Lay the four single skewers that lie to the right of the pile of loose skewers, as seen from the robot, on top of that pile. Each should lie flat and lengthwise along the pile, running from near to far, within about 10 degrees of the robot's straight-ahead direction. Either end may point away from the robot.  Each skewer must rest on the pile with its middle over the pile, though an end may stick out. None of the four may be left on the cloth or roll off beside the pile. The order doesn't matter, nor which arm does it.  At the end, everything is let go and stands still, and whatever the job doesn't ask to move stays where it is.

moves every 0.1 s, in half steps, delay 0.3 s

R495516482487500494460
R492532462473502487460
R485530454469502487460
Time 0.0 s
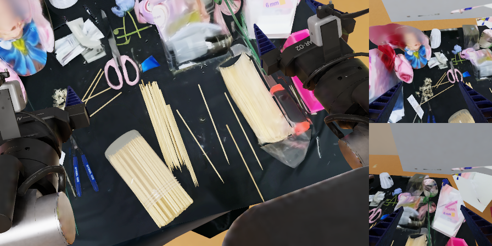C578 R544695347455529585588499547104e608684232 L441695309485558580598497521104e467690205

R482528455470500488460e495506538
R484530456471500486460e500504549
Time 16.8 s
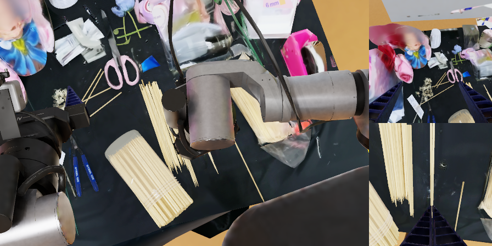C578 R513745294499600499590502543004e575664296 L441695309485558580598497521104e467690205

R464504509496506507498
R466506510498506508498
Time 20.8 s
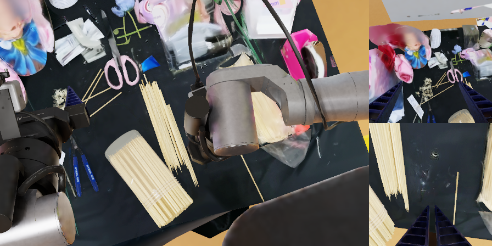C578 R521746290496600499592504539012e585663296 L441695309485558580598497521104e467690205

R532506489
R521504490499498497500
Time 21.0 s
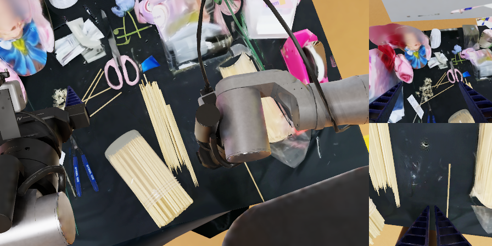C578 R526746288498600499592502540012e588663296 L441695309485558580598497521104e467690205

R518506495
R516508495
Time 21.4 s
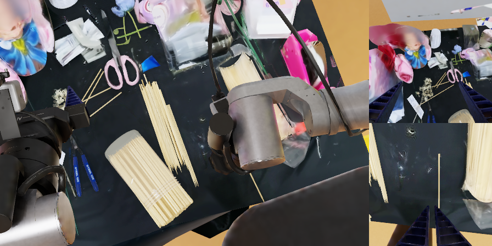C578 R531747287499600500591501541012e592663295 L441695309485558580598497521104e467690205

R513508496
R513508497
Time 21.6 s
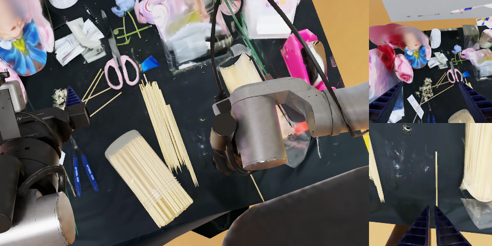C578 R533748286500600499591500541012e593664295 L441695309485558580598497521104e467690205

R511506496
R506504496
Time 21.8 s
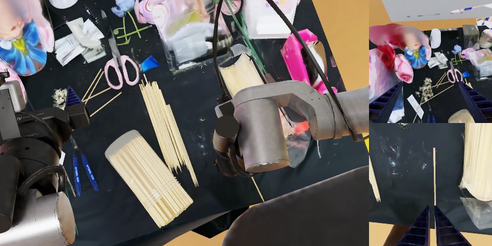C578 R534749286500600499591500541012e594665294 L441695309485558580598497521104e467690205

hold
hold
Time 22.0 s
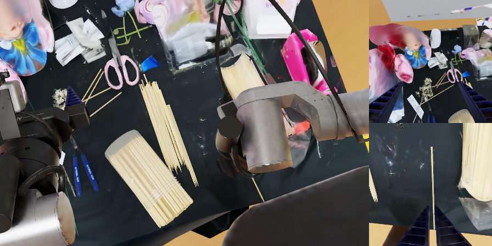C578 R535750286500600499591500541012e595665293 L441695309485558580598497521104e467690205

hold
R503506499
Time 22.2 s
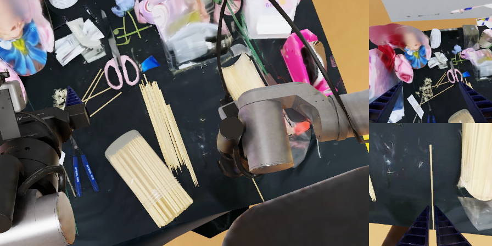C578 R535750285500600499591500541012e596665293 L441695309485558580598497521104e467690205

R504510502
R504512502
R502510501
R501508498
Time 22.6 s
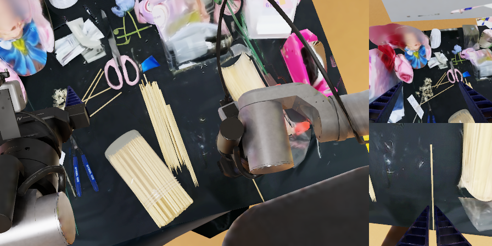C578 R535751285499600499591501541012e596665293 L441695309485558580598497521104e467690205

R501508498
R500508500
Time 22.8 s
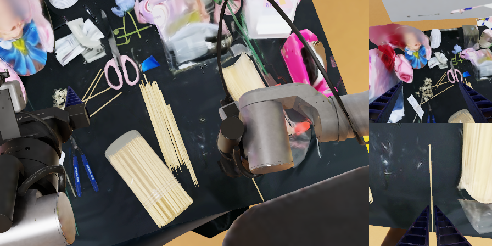C578 R536752286500600499591501541012e596665293 L441695309485558580598497521104e467690205

R500508500
R500508500
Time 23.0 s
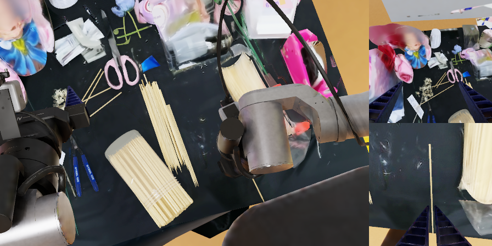C578 R536752285500600499591501541012e596666293 L441695309485558580598497521104e467690205

R503508499
R500500500
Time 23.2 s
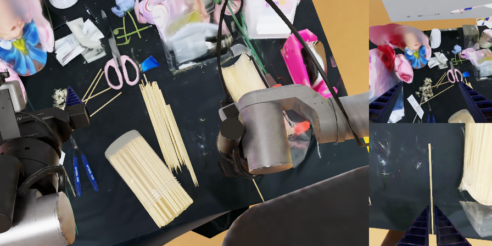C578 R536753285500600499591501541012e596666292 L441695309485558580598497521104e467690205

hold
R500498500
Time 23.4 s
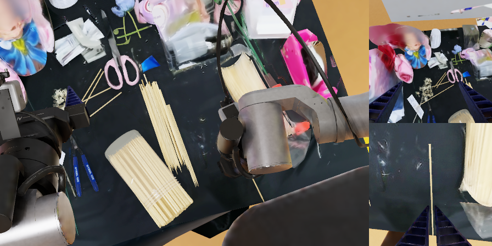C578 R536753286500600499591501541012e596666292 L441695309485558580598497521104e467690205

R500496500
hold
R500498500500500500489
R499498502500500500489
hold
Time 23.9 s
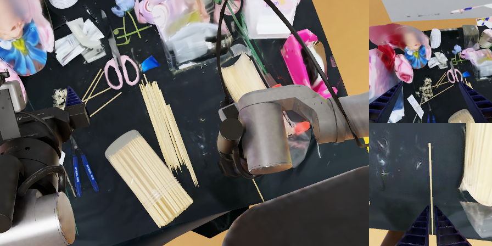C578 R536753285500600499591500541012e596666292 L441695309485558580598497521104e467690205

hold
hold
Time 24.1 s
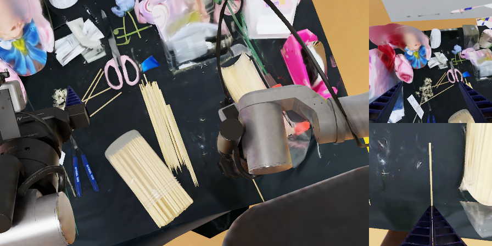C578 R536753285500600499591500541002e596666292 L441695309485558580598497521104e467690205

hold
R497488501
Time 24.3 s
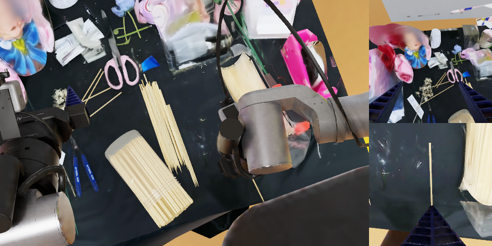C578 R536753285500600499591500541001e596666292 L441695309485558580598497521104e467690205

R495478502
R479464512
R467456517
R471472513
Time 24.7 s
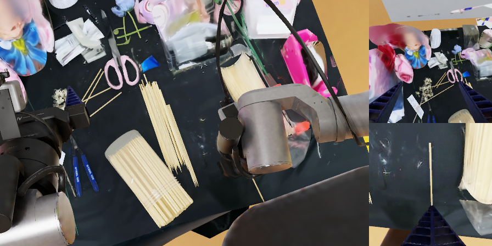C578 R535752285500600499591500541001e595665293 L441695309485558580598497521104e467690205

R491494504
hold
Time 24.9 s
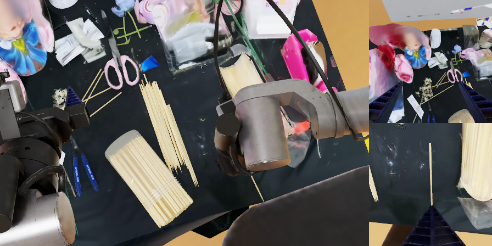C578 R533748286500600499591500541001e594664294 L441695309485558580598497521104e467690205

hold
hold
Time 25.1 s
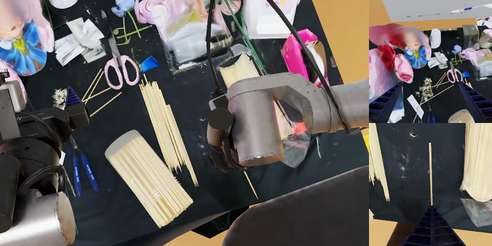C578 R531745288499600499591501542001e592663295 L441695309485558580598497521104e467690205

R480498508499502502500
R460496518498504504500
R437494527499504506500
R433496531499506506500
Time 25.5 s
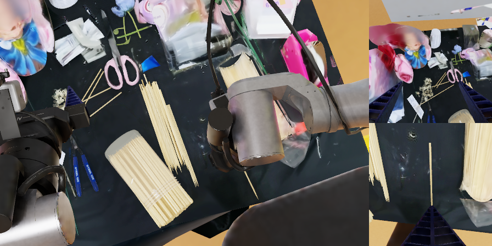C578 R531745288500600499591501541001e591664295 L441695309485558580598497521104e467690205

R439498528499506506500
R438500530500506504500
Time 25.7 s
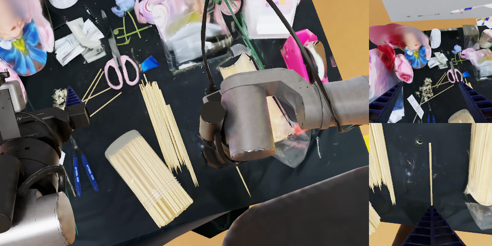C578 R526745290498600498592502540001e588664296 L441695309485558580598497521104e467690205

R434502530497504505500
R434502530499504506500
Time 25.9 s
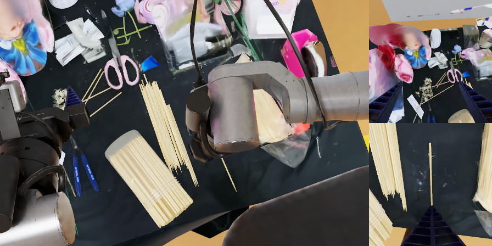C578 R519745292496600498592504538001e583664296 L441695309485558580598497521104e467690205

R445506529500506504500
R451506522
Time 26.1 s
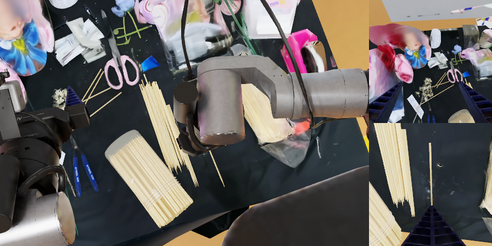C578 R513745295494600497593506537001e578664296 L441695309485558580598497521104e467690205

R459504520498504504500
R465504516
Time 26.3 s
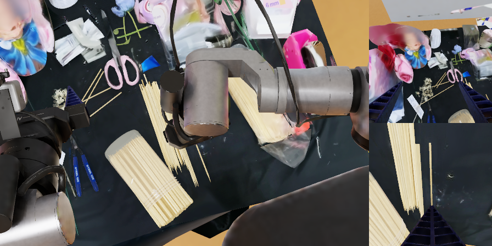C578 R507746298492600497593508535002e573663296 L441695309485558580598497521104e467690205

R480502513
R483504507
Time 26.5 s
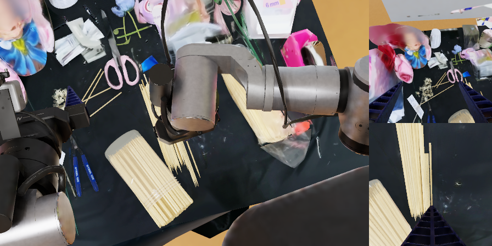C578 R502746300492600497594509534002e569663295 L441695309485558580598497521104e467690205

R485508508
R484508505
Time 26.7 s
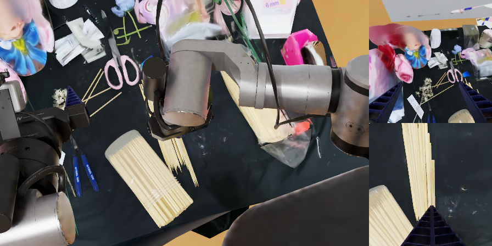C578 R499747301491600496594510533002e566662295 L441695309485558580598497521104e467690205

R487506507
R486506506
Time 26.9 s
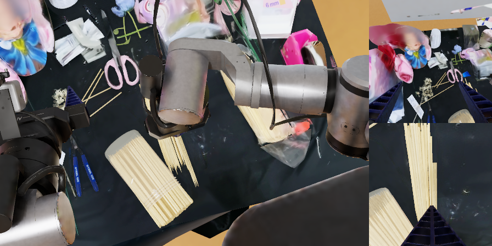C578 R498747302491600496594510533002e564662295 L441695309485558580598497521104e467690205

R486506506
R487504504
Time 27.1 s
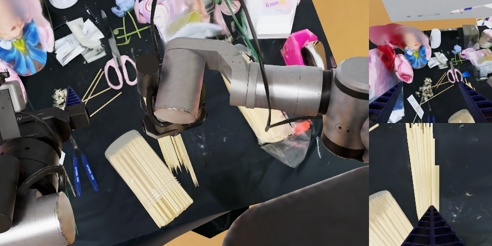C578 R497748302491600496594510533002e562662294 L441695309485558580598497521104e467690205

R492502503
R496500503
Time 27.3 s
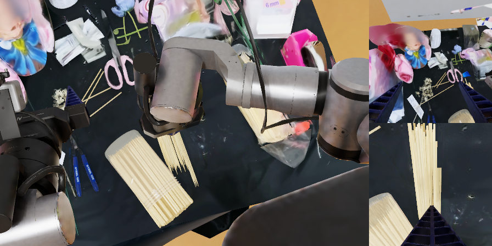C578 R496749303491600496594510533002e561662294 L441695309485558580598497521104e467690205

hold
hold
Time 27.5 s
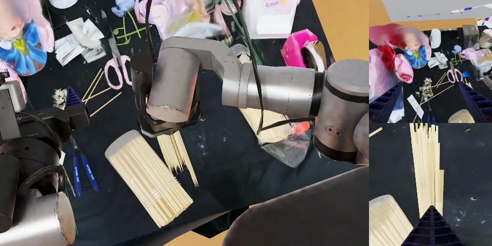C578 R495749303491600496594510533002e559662293 L441695309485558580598497521104e467690205

hold
hold
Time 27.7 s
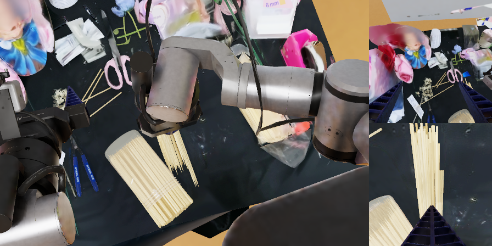C578 R494750303491600496594510533002e559662293 L441695309485558580598497521104e467690205

hold
hold
hold
R496500498
R496500498
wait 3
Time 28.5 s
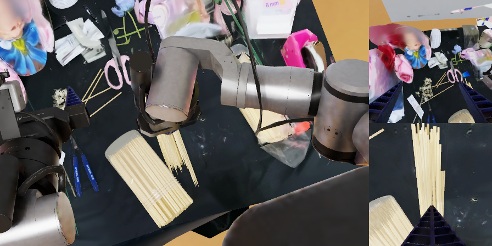C578 R494749303490599496594510533002e559662293 L441695309485558580598497521104e467690205

hold
R500500500500500500514
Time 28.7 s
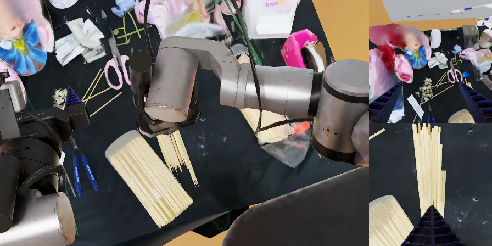C578 R494749303490599496594510533002e559662293 L441695309485558580598497521104e467690205

R500500500500500500509
R500500500500500500505
hold
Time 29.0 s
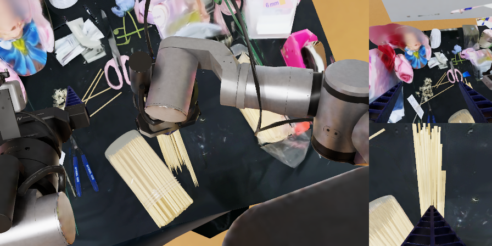C578 R494749303490599496594510533003e559662293 L441695309485558580598497521104e467690205

hold
hold
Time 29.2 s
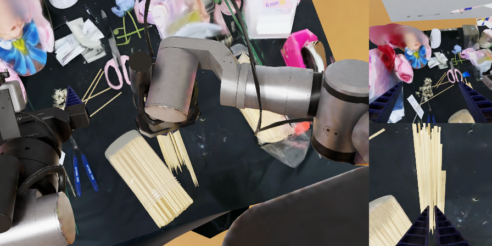C578 R494749303490599496594510533010e559662293 L441695309485558580598497521104e467690205

hold
R502486501
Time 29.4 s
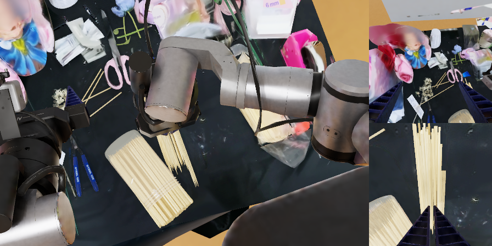C578 R494749303490599496594510533009e559662293 L441695309485558580598497521104e467690205

R504472502
R521454504502500496540
R538446505503500495540
R552452508504498493528
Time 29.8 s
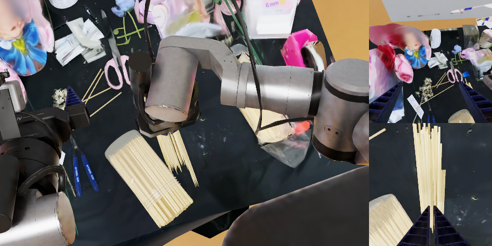C578 R494748303491599496594510533009e559661294 L441695309485558580598497521104e467690205

R558464509504498493509
R551476505503498495500
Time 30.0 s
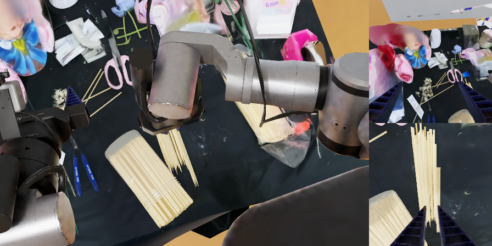C578 R497743303492600497594508533032e562660296 L441695309485558580598497521104e467690205

R547484503500498496500
R541486503500500496500
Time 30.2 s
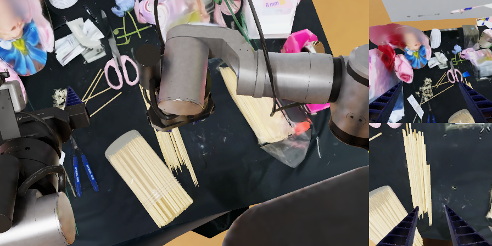C578 R502738305495600498594505533049e566658298 L441695309485558580598497521104e467690205

R538488504502500496500
R529492501
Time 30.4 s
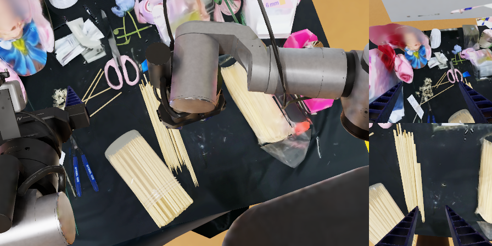C578 R507736306497600499594503534050e570658299 L441695309485558580598497521104e467690205

R521496499499500497500e513486509
R522486500e518480513
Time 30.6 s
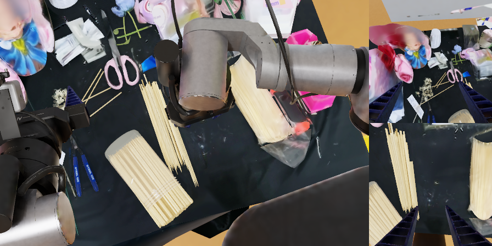C578 R511735306498600500594502534050e573657300 L441695309485558580598497521104e467690205

R529474505
R522480504
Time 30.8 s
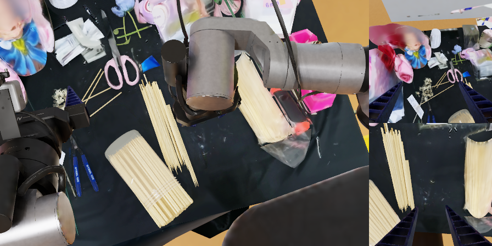C578 R514734306499600500594501534050e576656301 L441695309485558580598497521104e467690205

R507492499
hold
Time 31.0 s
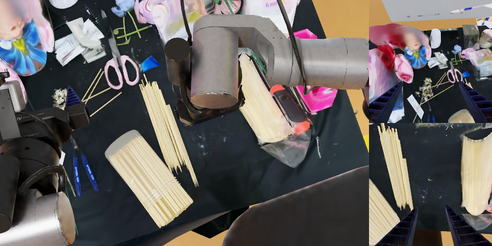C578 R516732306499600499594501534050e577654302 L441695309485558580598497521104e467690205

hold
hold
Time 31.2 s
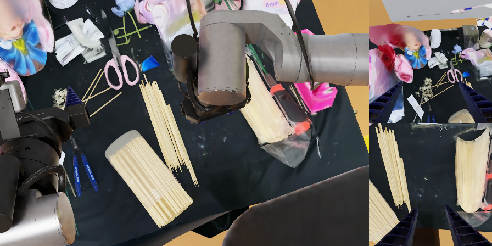C578 R518731307499600500594501534050e579653303 L441695309485558580598497521104e467690205

hold
hold
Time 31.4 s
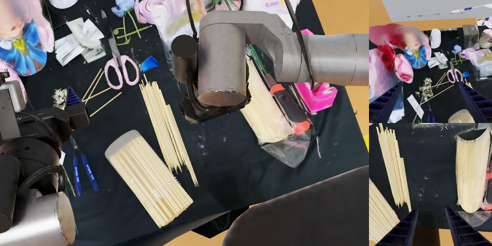C578 R518731307499600500594501534050e579653303 L441695309485558580598497521104e467690205

hold
hold
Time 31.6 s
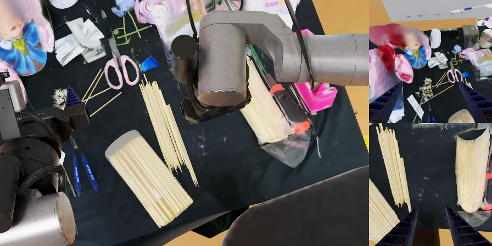C578 R518731307499600500594501534050e579653303 L441695309485558580598497521104e467690205

hold
hold
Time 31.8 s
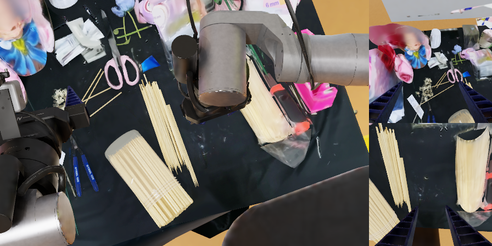C578 R518731307500600500594501534050e579653303 L441695309485558580598497521104e467690205

hold
hold
